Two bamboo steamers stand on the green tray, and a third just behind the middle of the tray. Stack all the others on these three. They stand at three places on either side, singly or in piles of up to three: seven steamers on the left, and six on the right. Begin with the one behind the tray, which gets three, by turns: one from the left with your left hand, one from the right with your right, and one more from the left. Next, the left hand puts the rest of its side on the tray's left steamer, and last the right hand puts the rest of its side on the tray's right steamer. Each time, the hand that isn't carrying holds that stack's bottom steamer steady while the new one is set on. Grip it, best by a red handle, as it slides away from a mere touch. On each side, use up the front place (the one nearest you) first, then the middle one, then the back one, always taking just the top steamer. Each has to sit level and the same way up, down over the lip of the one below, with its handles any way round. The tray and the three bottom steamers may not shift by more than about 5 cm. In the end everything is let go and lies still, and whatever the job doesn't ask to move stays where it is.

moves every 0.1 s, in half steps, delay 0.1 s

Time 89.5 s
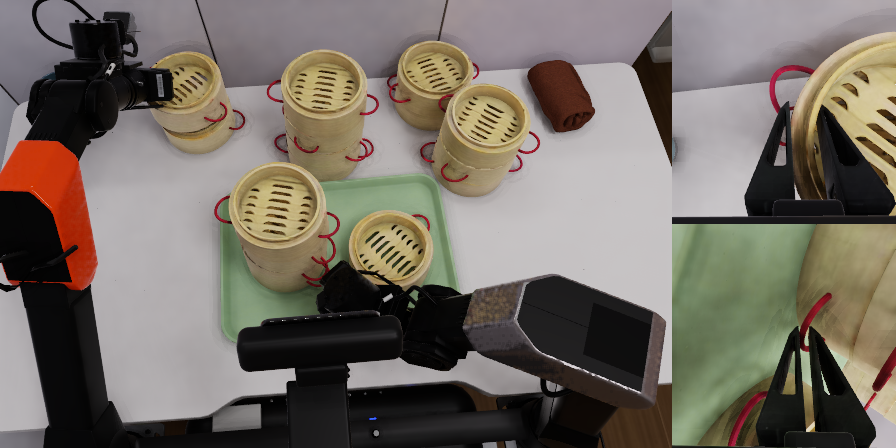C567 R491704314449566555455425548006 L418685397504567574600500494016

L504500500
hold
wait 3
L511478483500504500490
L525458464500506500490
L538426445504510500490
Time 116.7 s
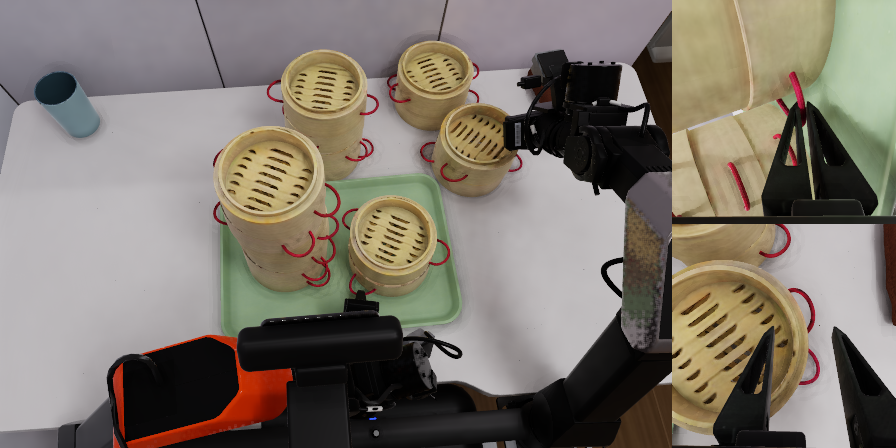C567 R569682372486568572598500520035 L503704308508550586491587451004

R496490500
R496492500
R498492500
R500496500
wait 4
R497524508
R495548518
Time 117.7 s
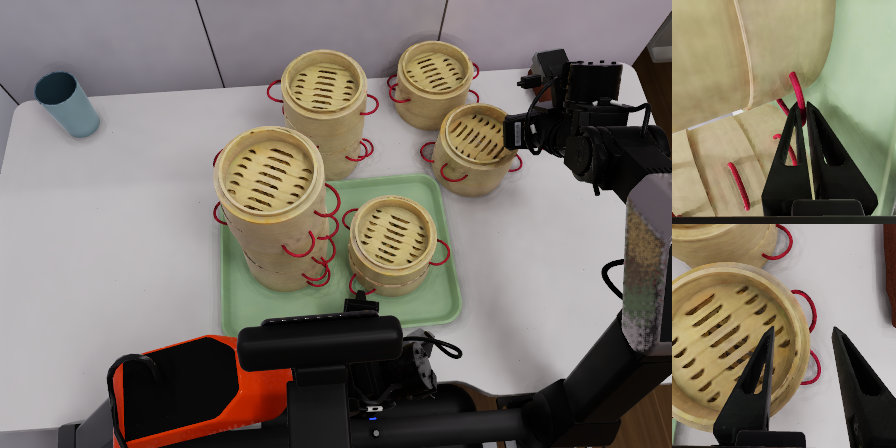C567 R569681372486567573598499520035 L503704308508550586491587451004

R490564519
R491574517
R495550512496500500465
R500528504496500500465
R500512500498500500478
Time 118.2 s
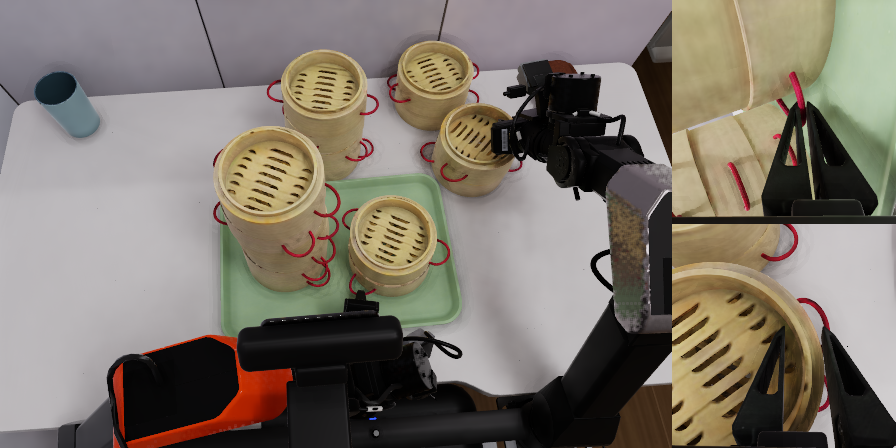C567 R567690377485566574598500521015 L503704308508550586491587451004

R500508498498500500486
R502490498498500500486
R502474498498500500486
R500464498
R500458502
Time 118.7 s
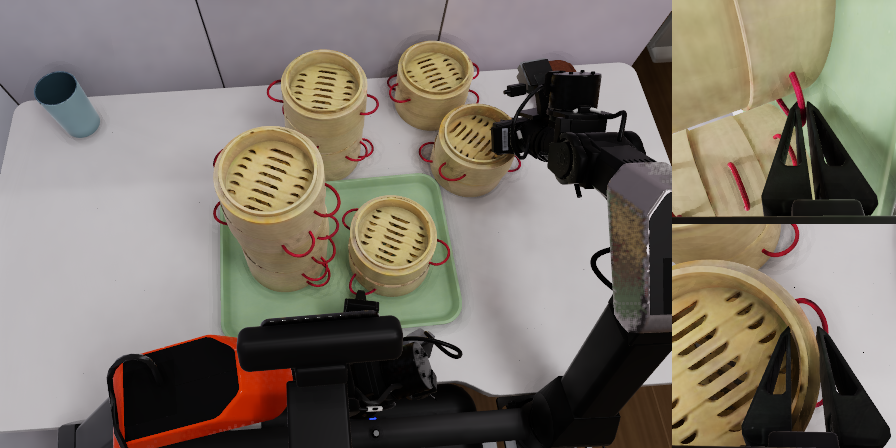C567 R567690376485569571598500521015 L503704308508550586491587451004

R502466504
R502480504
R500492502
R500494502
R500494502
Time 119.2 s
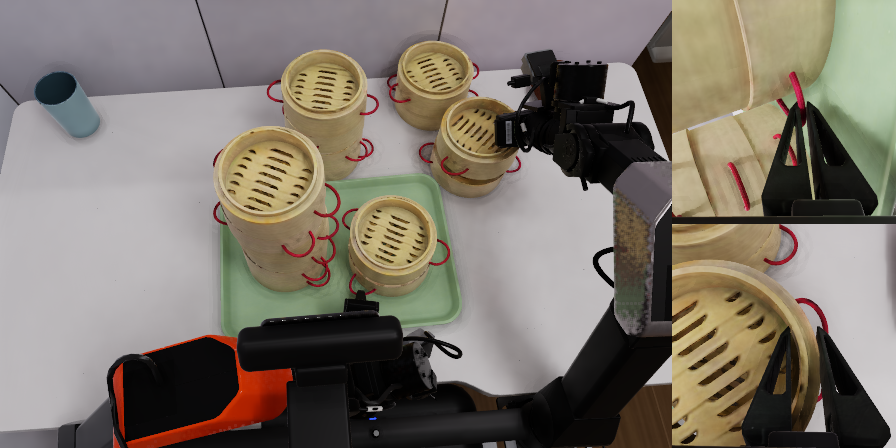C567 R567686376485568572598500521015 L503704308508550586491587451004

R500494502
hold
hold
hold
hold
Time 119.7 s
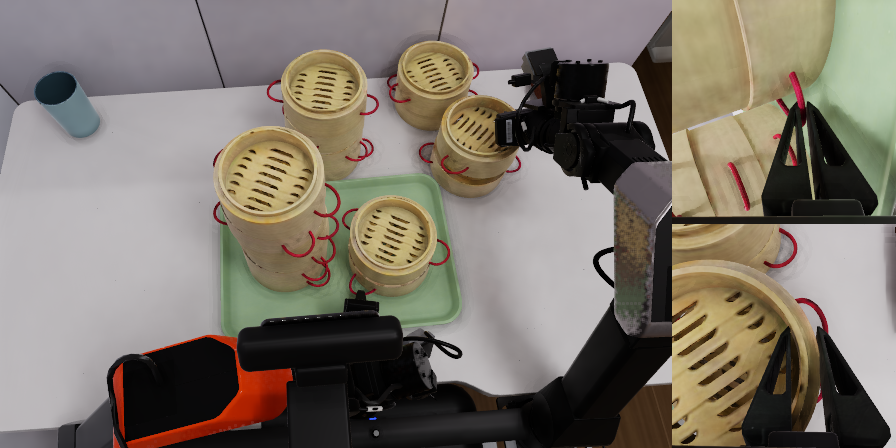C567 R567685376485568572598500521015 L503704308508550586491587451004

hold
R483482481502496500490
R467462461502490500490
R447440438506484502490
R440426427508482503490
R430428416510480503490
R427436412510480503490
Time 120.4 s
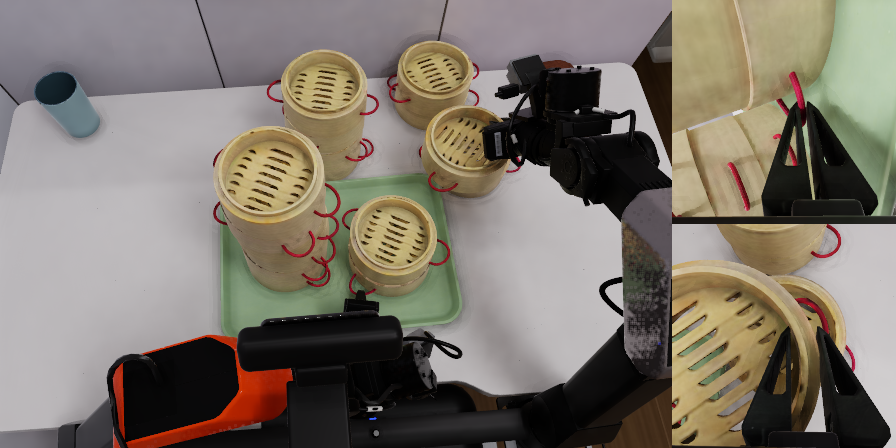C567 R554674363475566571594500533015 L503704308508550586491587451004

R425450408510480503490
R423464406508480505490
R421482407508478505490
R421496411508478503490
R434508427506482502490
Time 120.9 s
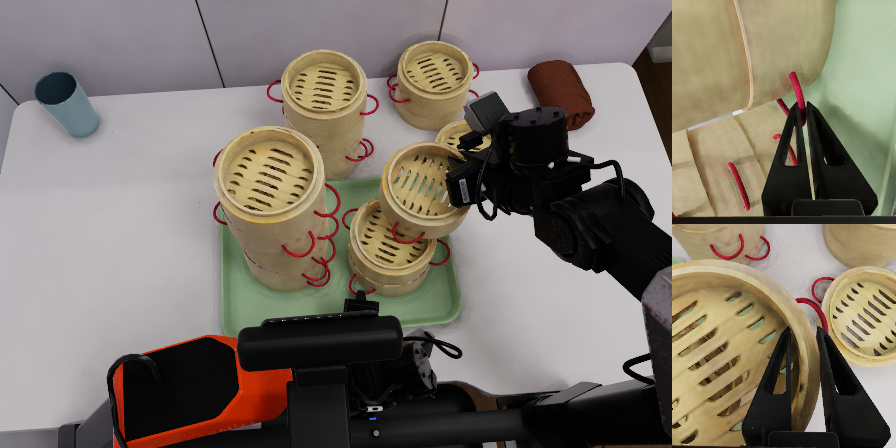C567 R534668342461561569587500549015 L503704308508550586491587451004

R446514442506484502490
R472524470504492502490
R489532489
R500532502
R500528504
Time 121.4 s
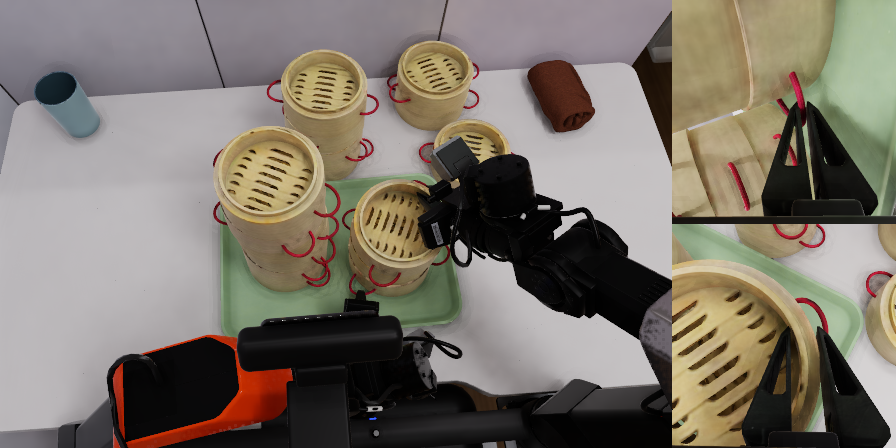C567 R527674334455559567583500556015 L503704308508550586491587451004

R497522508496500498490
R495516512492500495490
R493514515491500493490
R491516515489500493490
R495520508489500493490
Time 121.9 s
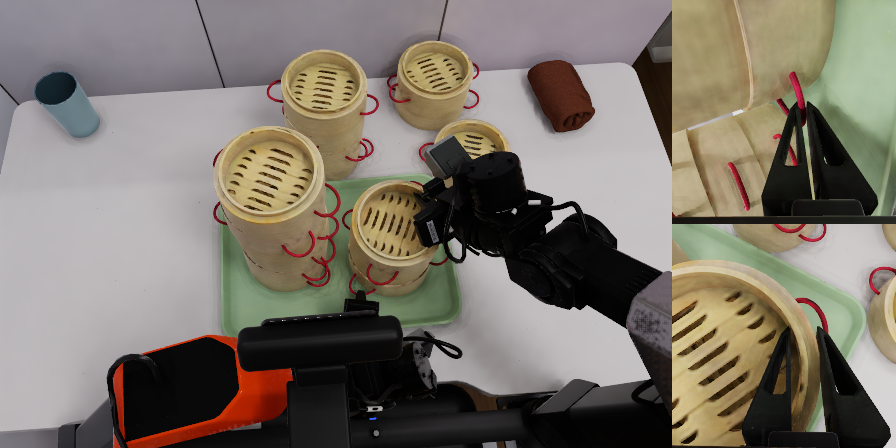C567 R526676336457562566583500555015 L503704308508550586491587451004

R500518500489500493490
R502514498492502495490
R502510500
R502508500
R502508500
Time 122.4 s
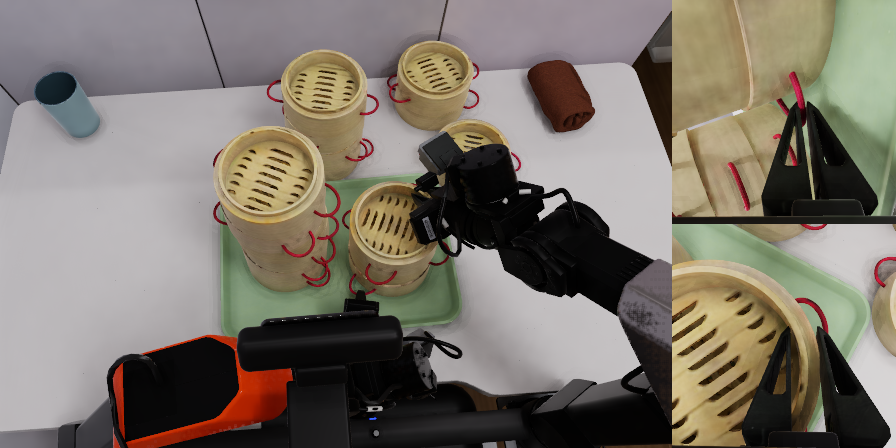C567 R526677336458566562583500555015 L503704308508550586491587451004

R500508500
R500508500
R502506502
R502506502
R500506500
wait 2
R500500500500500498522
R500496500500500498522
R504474494500500500517
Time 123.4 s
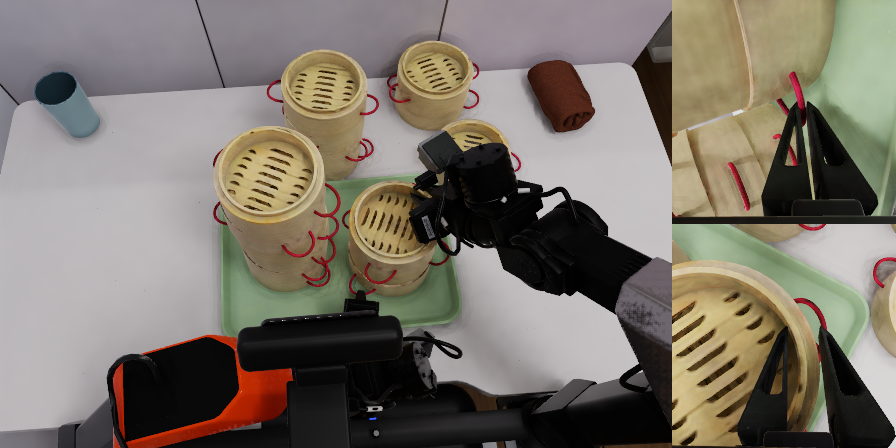C567 R526677337459566563584500554034 L503704308508550586491587451004

R507454487
R511438487
R513428491
R534450523504502502500
R554474552504504502500
